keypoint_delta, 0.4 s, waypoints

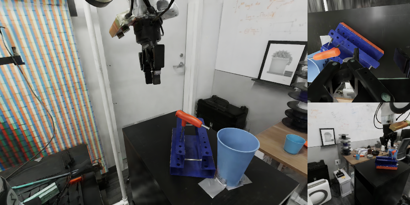R -9 135 442, 5 97 -25, -40 24 88, 58. Camera 373, -2 42 91, 100 4 0

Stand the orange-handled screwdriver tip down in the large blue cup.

R556507446429511521511496527
